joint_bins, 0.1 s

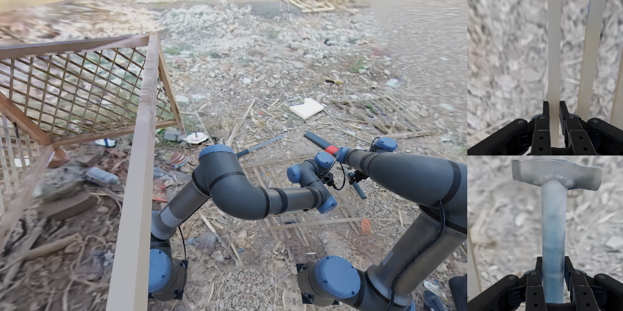R joints -111 -115 -107 -49 90 -32, 481 -636 27, -1 0 -100, 18 -98 0, 26. L joints 22 -44 73 -118 -90 9, 399 -342 15, 0 -1 -100, -98 -21 0, 14. Camera -102 22 920, 65 3 -76, 3 -100 -1

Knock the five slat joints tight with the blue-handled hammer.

128 134 133 117 128 128 0 128 128 128 128 128 128 0
